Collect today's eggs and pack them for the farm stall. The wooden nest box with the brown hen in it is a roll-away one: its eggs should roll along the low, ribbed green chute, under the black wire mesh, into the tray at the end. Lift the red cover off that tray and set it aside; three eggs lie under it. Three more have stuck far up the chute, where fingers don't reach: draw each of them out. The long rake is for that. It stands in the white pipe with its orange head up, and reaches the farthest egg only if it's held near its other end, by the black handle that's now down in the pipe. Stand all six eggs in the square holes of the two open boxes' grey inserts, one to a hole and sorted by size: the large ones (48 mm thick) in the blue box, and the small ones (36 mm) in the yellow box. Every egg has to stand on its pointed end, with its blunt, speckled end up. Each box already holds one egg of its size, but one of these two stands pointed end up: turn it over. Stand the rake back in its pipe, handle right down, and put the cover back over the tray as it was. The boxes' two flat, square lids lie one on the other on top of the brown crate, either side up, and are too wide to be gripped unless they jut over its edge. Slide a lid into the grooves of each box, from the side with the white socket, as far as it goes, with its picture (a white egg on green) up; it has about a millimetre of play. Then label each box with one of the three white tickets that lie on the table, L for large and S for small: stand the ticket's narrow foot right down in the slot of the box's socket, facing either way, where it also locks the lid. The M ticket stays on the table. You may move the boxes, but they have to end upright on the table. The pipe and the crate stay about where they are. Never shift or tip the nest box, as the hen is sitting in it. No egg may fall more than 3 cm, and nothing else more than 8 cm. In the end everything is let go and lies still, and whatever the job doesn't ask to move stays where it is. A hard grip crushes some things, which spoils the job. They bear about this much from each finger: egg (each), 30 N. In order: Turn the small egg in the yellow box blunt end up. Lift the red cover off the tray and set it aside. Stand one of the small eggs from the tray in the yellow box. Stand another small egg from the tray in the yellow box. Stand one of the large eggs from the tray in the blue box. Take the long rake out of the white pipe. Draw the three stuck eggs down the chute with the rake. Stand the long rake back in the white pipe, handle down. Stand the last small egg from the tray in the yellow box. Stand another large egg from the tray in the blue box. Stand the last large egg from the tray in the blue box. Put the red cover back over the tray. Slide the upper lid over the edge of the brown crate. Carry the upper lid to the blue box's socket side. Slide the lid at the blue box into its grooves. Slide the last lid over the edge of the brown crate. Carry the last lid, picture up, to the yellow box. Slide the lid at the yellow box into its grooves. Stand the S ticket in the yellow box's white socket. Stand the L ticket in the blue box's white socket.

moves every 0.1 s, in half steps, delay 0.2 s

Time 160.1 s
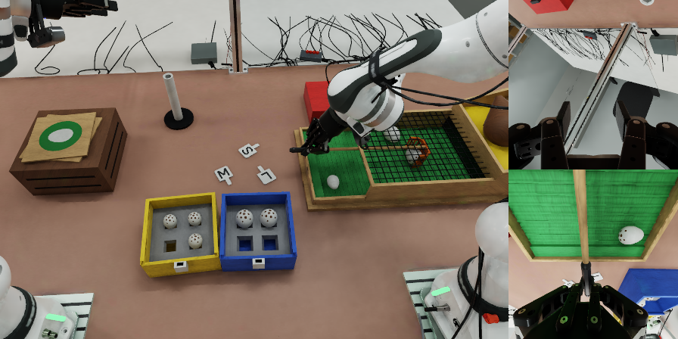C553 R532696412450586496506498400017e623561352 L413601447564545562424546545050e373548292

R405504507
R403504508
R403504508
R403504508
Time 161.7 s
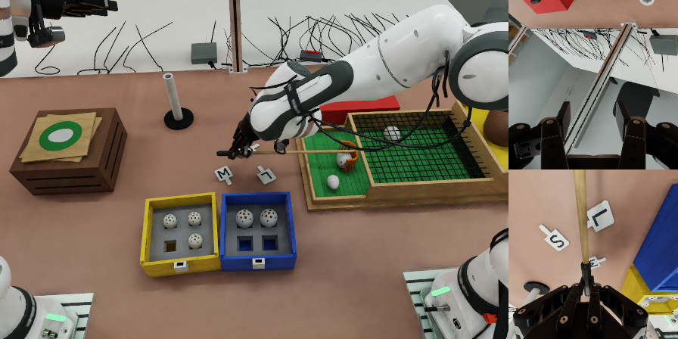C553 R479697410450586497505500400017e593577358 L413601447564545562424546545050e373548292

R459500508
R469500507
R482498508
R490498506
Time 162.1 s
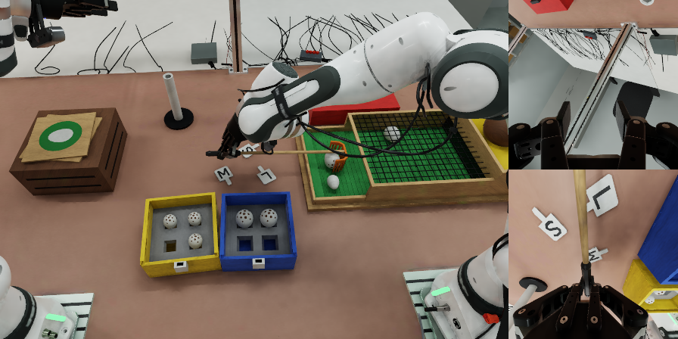C553 R472697410450586497505500400017e589580358 L413601447564545562424546545050e373548292

R495498505
R495498505
R495498503
R495498503
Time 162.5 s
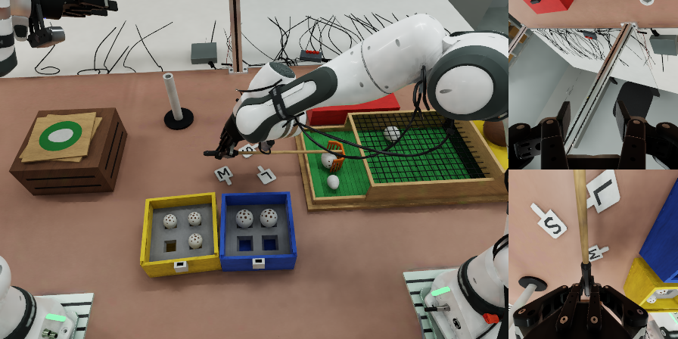C553 R471697410450586497505500400017e588581358 L413601447564545562424546545050e373548292

R495498503
hold
hold
hold
hold
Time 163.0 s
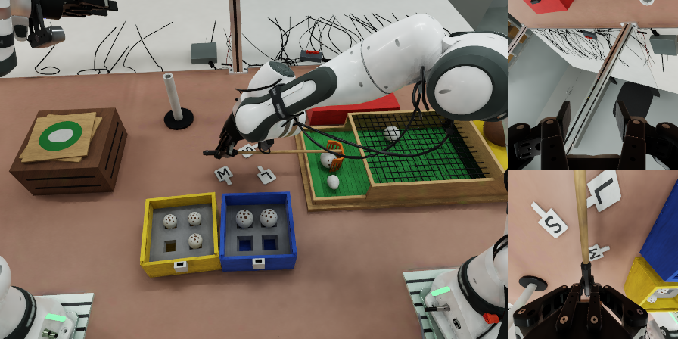C553 R471697411449586497505500400017e588581358 L413601447564545562424546545050e373548292

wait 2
R508500500
R514502502
R531504502
R545504501
R570504499
R590500496
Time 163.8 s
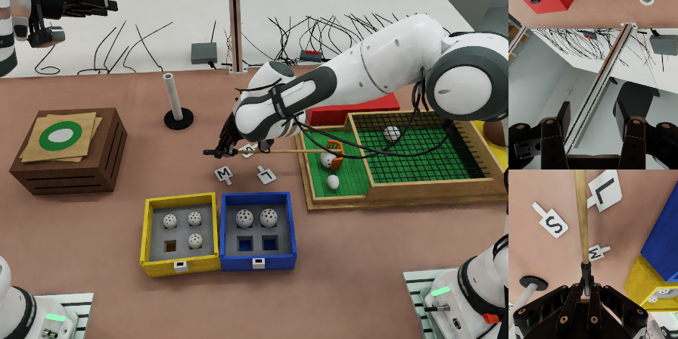C553 R473698412450586497504499400017e590581359 L413601447564545562424546545050e373548292

R607492492
R621484488
R627478481
R632476478
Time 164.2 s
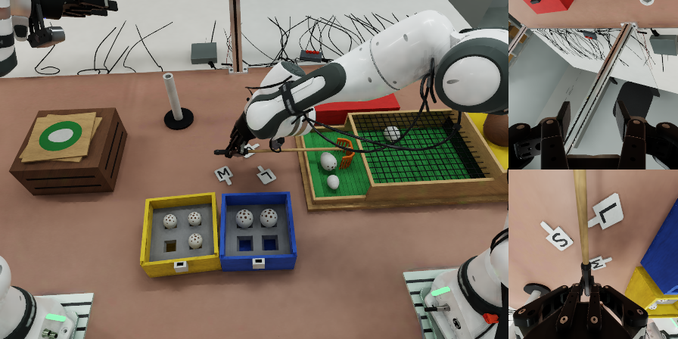C553 R482700414450586497505499400017e595579361 L413601447564545562424546545050e373548292

R632478476
R632480476
R632482476
R632484478
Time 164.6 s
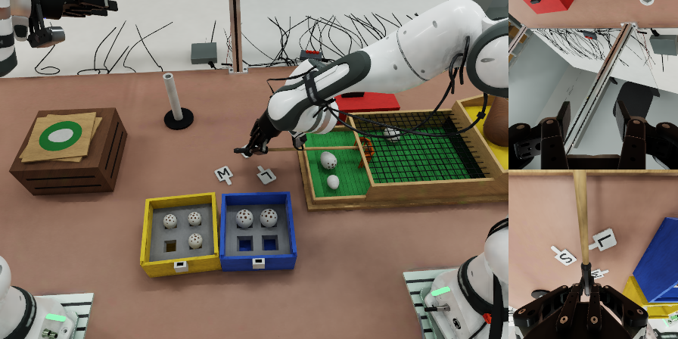C553 R498698414449586496505498400017e605573361 L413601447564545562424546545050e373548292

R632486478
R631486480
R631488482
R628488485
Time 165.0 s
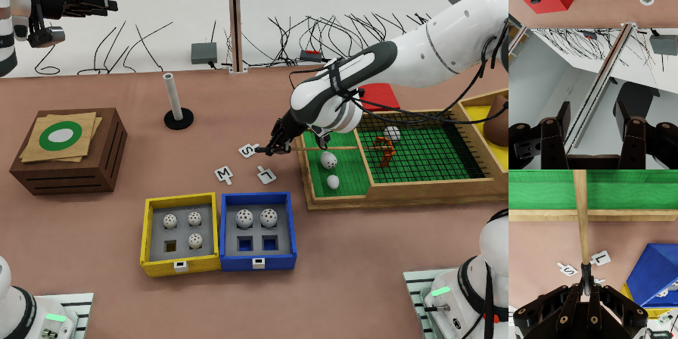C553 R516698415448585495505498400017e616568359 L413601447564545562424546545050e373548292

R620488492
R608488497
R585488497
R565488496e510470459
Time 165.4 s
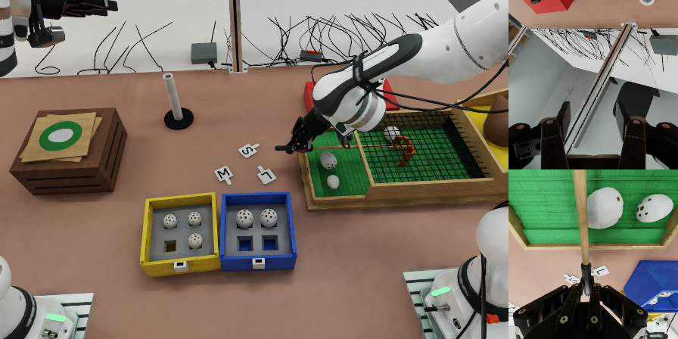C553 R530698417448585496505499400017e622565357 L413601447564545562424546545050e373548292

R542488488e499474463
R528488480
R524488488
R524490494
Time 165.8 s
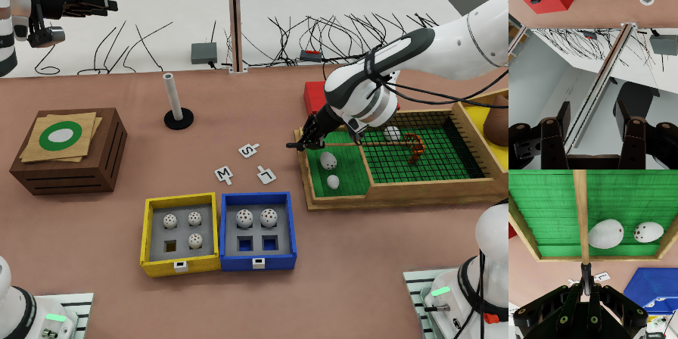C553 R535698419448585496505498400017e625564356 L413601447564545562424546545050e373548292

R528490513
R529490530
R524488550
R521488563
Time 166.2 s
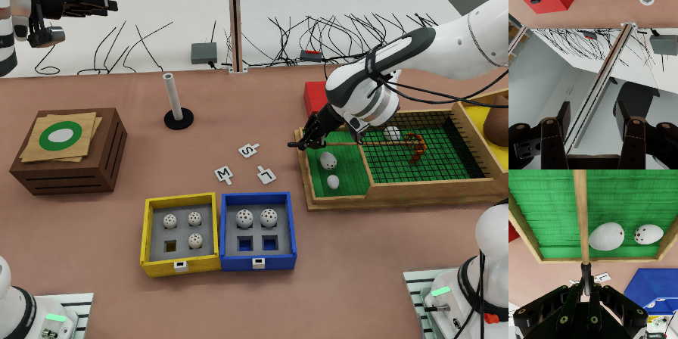C553 R537698421448586497504498400017e625564356 L413601447564545562424546545050e373548292

R510492565
R501498562
R494502548
R491504535
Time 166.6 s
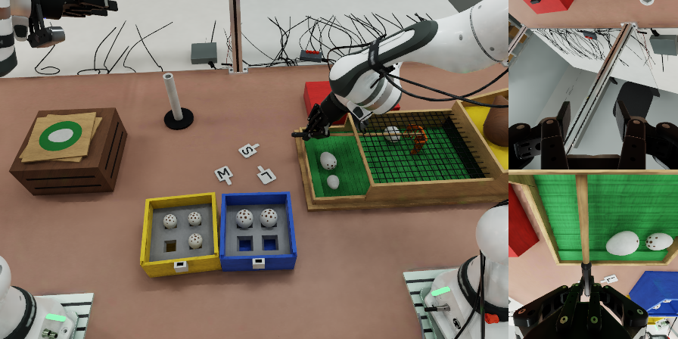C553 R540696431450586497505500400017e625565358 L413601447564545562424546545050e373548292

R491504518
R494504507
R496502499
R497502495
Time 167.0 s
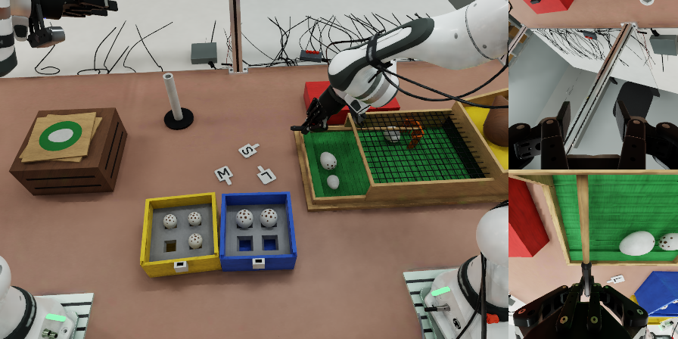C553 R539696436449586498505500400017e624567361 L413601447564545562424546545050e373548292

R497502495
R499502496
R499502496
hold
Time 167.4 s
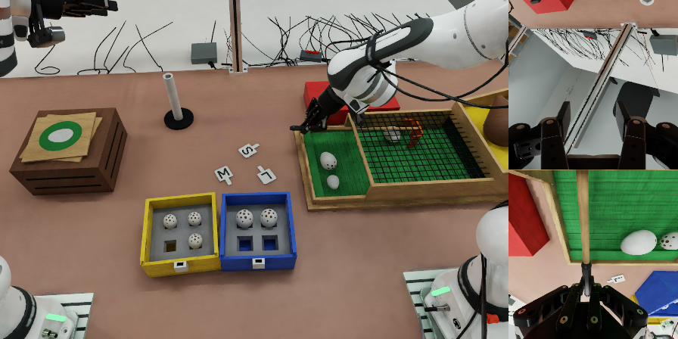C553 R539696436449586497505500400017e624568361 L413601447564545562424546545050e373548292

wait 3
R497500497
R490500498
R476500498
R465500499
R451498504
R442498508
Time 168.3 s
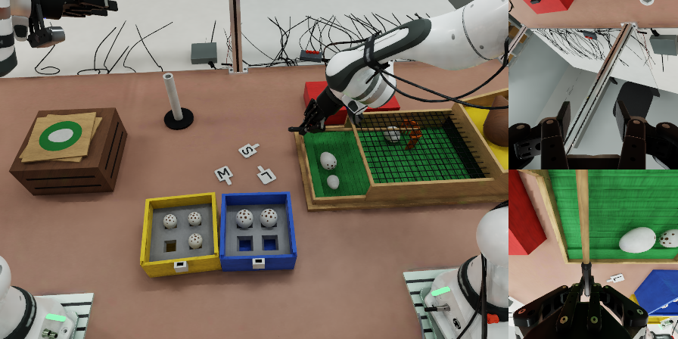C553 R536697434449586496505499400017e623568361 L413601447564545562424546545050e373548292

R433498510
R427500512
R418500512
R410502512
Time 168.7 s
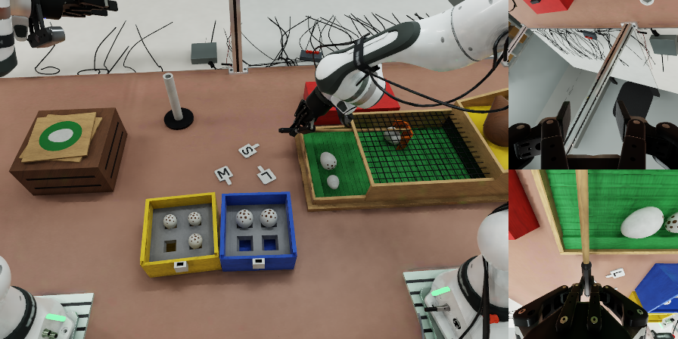C553 R526696433450586495506498400017e618570363 L413601447564545562424546545050e373548292

R404502513
R400500513
R397500515
R397500517505500503490
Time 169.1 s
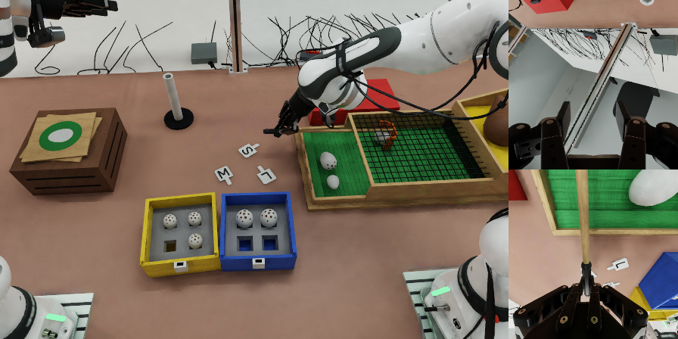C553 R514697432450587495506497400017e612574364 L413601447564545562424546545050e373548292

R399500517505500503490
R399500517
R400500518
R399498515
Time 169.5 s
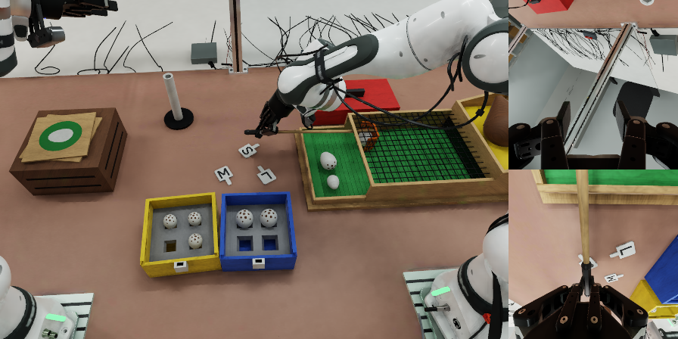C553 R498697432450586495506498400017e604579366 L413601447564545562424546545050e373548292

R401498514
R404498513
R412498513
R420498513
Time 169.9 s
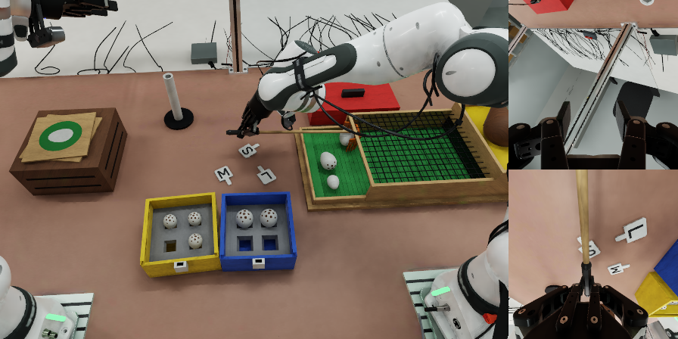C553 R484697432450586497506499400017e596584366 L413601447564545562424546545050e373548292

R433498512
R443498512e460534496
R458496512
R468494512
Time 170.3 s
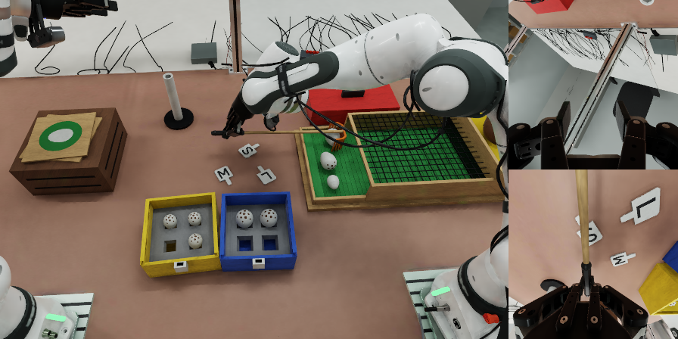C553 R473697432450587497506500400017e589590366 L413601447564545562424546545050e373548292

R477492509
R485492509
R492492508
R496492507
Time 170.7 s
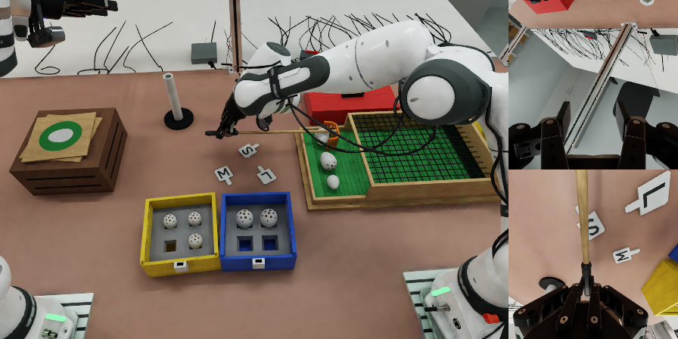C553 R470698432450587497506500400017e586592365 L413601447564545562424546545050e373548292

R494492507
R495492505
R495492505
R495494503
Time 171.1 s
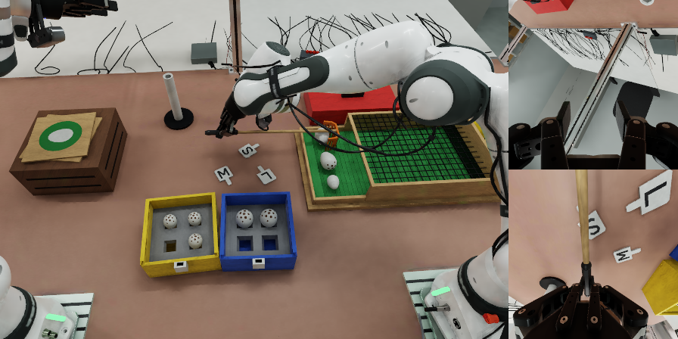C553 R470697433450587497506500400017e586592365 L413601447564545562424546545050e373548292

hold
hold
hold
hold
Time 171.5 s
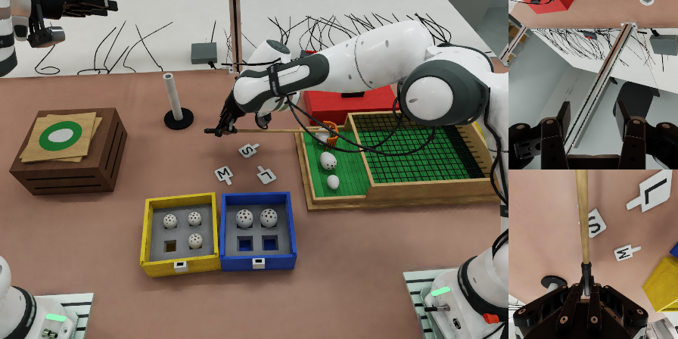C553 R470696433449586497505499400017e586593365 L413601447564545562424546545050e373548292

hold
hold
R500496500
R502490500
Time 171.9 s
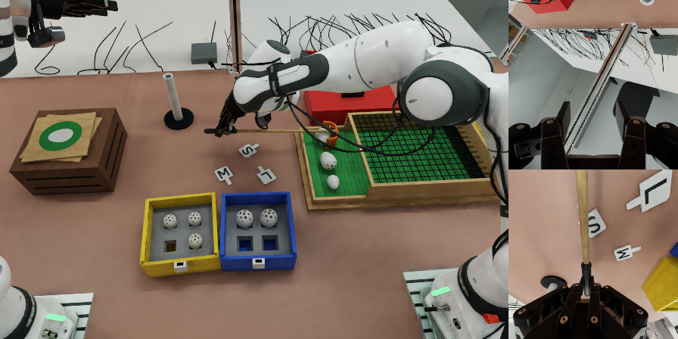C553 R470697433449586497505499400017e586593365 L413601447564545562424546545050e373548292

R504474501
R506458500
R507426498
R510400492
